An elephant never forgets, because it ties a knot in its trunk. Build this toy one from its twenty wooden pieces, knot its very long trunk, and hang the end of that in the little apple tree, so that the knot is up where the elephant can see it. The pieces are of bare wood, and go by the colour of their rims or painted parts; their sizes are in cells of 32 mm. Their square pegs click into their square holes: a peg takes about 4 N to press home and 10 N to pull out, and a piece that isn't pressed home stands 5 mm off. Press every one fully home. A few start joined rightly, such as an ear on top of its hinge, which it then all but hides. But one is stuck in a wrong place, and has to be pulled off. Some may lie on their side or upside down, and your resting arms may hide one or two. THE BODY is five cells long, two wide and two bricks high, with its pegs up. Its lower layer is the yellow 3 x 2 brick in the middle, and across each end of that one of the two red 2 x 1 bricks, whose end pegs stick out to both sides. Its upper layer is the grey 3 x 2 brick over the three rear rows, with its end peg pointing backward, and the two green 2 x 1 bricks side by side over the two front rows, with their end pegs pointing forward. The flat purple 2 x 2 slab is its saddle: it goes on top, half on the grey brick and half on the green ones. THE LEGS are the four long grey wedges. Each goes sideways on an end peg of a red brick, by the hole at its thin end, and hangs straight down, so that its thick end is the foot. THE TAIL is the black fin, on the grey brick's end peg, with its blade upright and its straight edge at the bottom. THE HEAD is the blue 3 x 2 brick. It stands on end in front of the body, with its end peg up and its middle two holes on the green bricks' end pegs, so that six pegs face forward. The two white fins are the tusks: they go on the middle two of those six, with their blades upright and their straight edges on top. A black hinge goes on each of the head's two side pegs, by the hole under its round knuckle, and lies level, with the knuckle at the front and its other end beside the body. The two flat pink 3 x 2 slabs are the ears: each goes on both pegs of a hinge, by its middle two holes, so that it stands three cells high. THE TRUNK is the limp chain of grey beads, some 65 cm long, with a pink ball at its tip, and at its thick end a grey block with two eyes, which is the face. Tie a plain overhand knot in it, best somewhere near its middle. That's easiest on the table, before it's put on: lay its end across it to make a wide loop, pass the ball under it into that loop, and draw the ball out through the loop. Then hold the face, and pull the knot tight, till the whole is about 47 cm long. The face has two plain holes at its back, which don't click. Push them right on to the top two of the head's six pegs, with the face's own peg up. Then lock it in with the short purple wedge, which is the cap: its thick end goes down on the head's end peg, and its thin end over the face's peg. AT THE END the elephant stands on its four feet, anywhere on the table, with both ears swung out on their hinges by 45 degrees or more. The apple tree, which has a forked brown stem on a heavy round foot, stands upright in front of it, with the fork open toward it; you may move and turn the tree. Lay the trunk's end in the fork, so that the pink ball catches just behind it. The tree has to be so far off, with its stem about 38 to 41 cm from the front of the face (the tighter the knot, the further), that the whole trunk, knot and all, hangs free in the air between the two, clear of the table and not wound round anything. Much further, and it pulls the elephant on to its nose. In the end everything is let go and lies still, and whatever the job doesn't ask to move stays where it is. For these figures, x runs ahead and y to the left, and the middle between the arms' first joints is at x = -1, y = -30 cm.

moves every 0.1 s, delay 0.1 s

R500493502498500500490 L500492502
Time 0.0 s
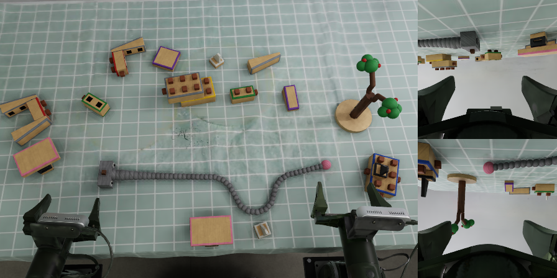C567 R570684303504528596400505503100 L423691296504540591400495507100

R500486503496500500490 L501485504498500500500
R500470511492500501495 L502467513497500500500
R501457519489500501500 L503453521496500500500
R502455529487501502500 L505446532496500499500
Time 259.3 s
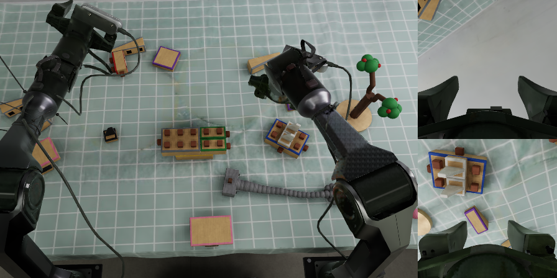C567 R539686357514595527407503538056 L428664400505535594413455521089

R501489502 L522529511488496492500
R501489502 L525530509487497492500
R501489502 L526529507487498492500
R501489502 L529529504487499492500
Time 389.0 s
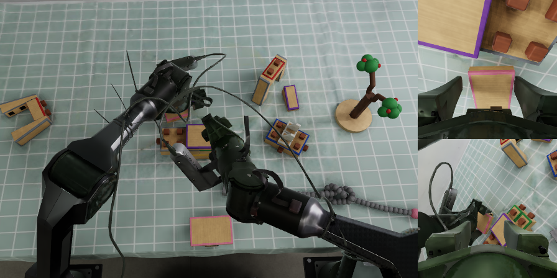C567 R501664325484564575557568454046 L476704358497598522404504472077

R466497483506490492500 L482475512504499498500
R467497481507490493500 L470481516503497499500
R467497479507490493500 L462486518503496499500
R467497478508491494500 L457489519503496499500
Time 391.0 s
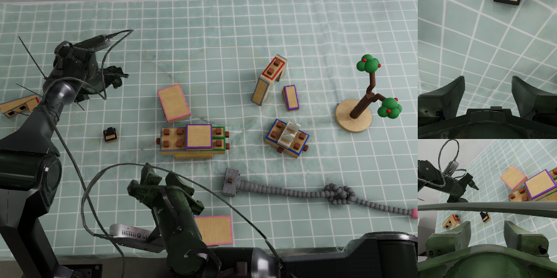C567 R472661302465553577576564490046 L424701370490595529409503459070

R501501504 L467492499503497501500
R501501504 L463492498503497501500
R501500503 L457492497503497501500
R501500503 L466491498503497501500
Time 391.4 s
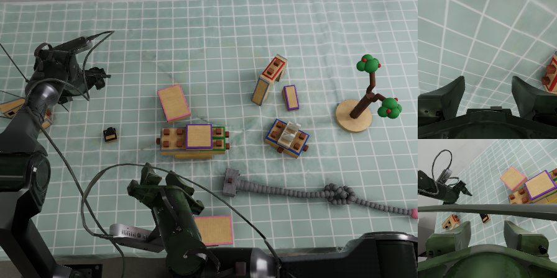C567 R472661302466553578576564490046 L413702369488595530410502456070

R500500503 L467491496503497501500
R500500502 L464492494503496501500
R500500502 L459492493503497502500
R501500503 L467492495503497501500
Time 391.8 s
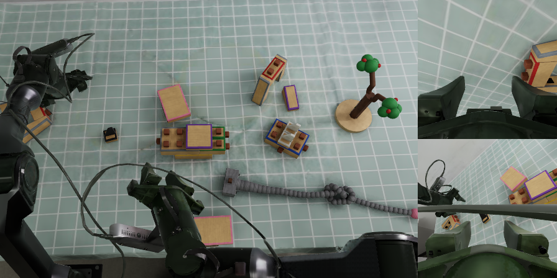C567 R472661302466553578576564490046 L402702367485594530412501453070

R501500502 L471492494503497501500
R501500502 L474492494503497501500
R500500502 L475492494502497501500
R501500502 L476491494502497501500
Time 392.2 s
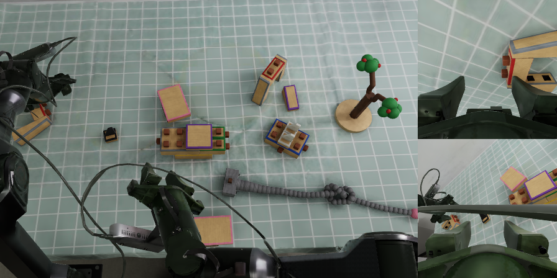C567 R472661302466553578576564490046 L393702365483594530413500451070

R501500502 L479491495502498501500
R501500502 L483491496
R501500502 L486491496
R501500503 L488491497502499500500
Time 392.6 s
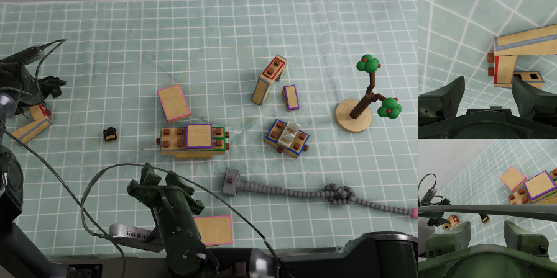C567 R472661302466553578576564490046 L387702363482594530414499449070

R500500502 L488492497503498500500
L488492497503498500500
L488492497502498500500
L491491498
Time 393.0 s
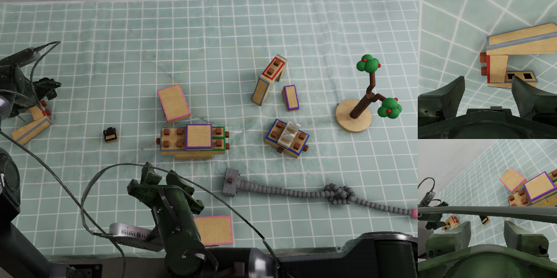C567 R472661303467552578576564490046 L384702362481593530414499449070

L494491499
L496491499
L496491499
L496491499
L496491500
L496491500
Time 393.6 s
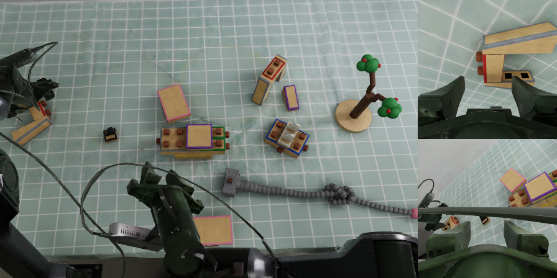C567 R472661303467552579576564490046 L383702361481593530414499448070

L497492500
L498493500
L498493500
L498493500
L498493500
L498493500
L498494500
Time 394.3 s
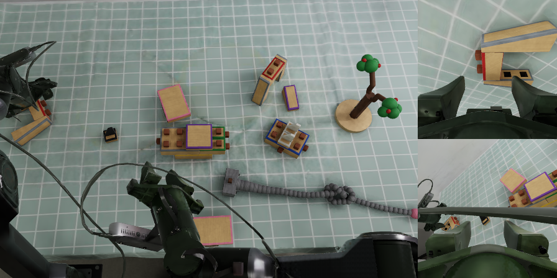C567 R472661303467552579576564490046 L382701361481593531415500448070

L499496500
L500498500
hold
hold
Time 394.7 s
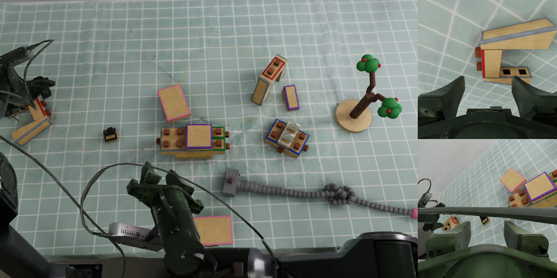C567 R472661303467552579576564490046 L382700362481593532415500448070

hold
L499505501
L499509502
L498516504
L497522505
L497525505
L498523503
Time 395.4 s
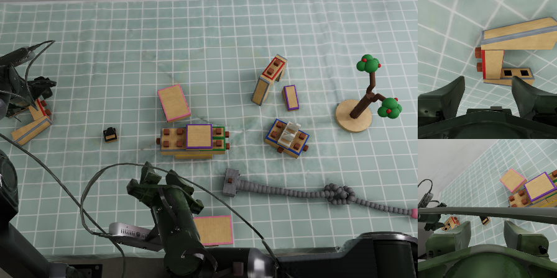C567 R472661303467552579576564490046 L382703363481593532415500448070

L498520502
L498518501
L498518501
L498518501
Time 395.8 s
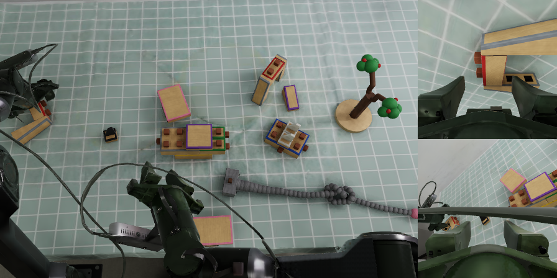C567 R472661303467552579576564490046 L381706364481593532415501448070

L498516500
L498515500
L498514500
L498513499
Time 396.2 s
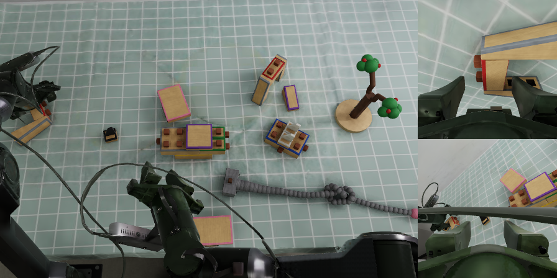C567 R472661303467552579576564490046 L381709364481593533414501448070

L498511499
L498510499
L499509499
L499509499
L499509499
L499509499
L499509499
L499509499
L499509499
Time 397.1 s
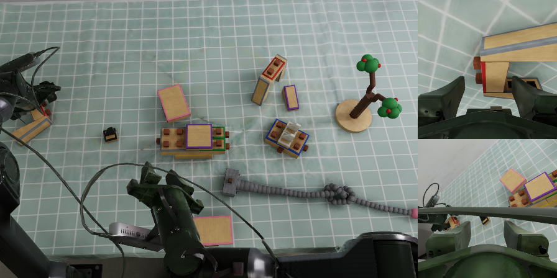C567 R472661303467552579576564490046 L381710364481593532415501448070

L499507499
L499505499
L499502499
hold
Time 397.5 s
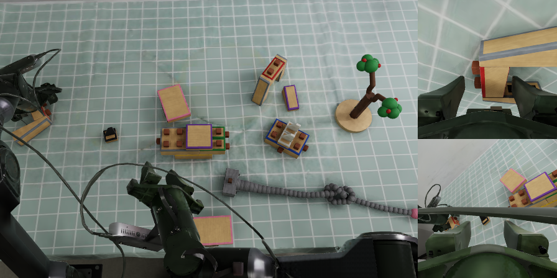C567 R472661303467552579576564490046 L381712364481593532415501448070

hold
hold
R499501502500500500510 L500500500501500501460
R499502504500500501510 L500500500501500501460
R497505507500500501505 L500500500501500500460
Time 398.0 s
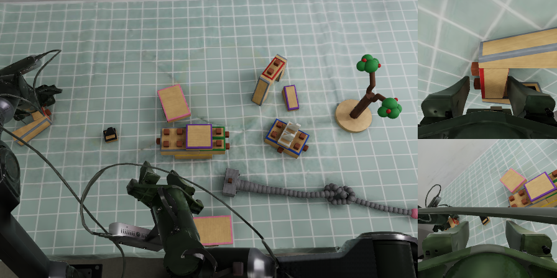C567 R472661303467552579576564490055 L381712364480593532415500447042

R495508511 L500499501500500500460
R495508510 L501499501500500500460
R496507508 L501498500500500500460
R497504505 L501495500
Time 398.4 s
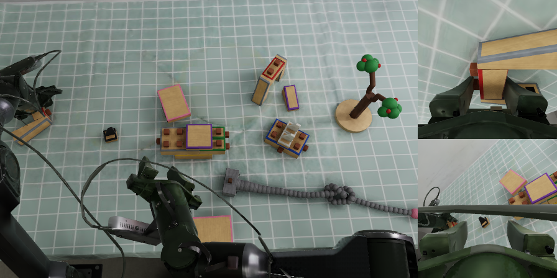C567 R471663306468552579576564489055 L381712364480593532415500447042

R498503503 L501491500
R498502501 L503479499
R498502500 L504467499500501499490
R499502500 L516461496501503497490
